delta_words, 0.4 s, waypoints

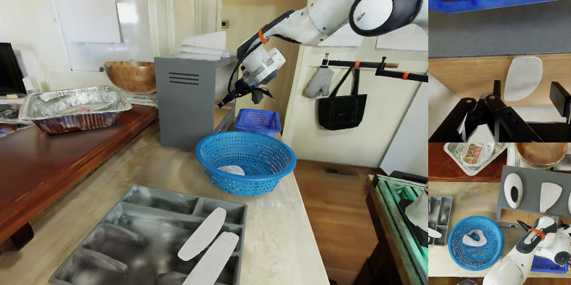R 51 286 1010, -65 71 26, -37 -1 -93, 56. Camera 401, 2 44 90, 100 -4 0

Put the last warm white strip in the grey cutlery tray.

R left 3 down 3 away 3 tipaway 1 cw 1
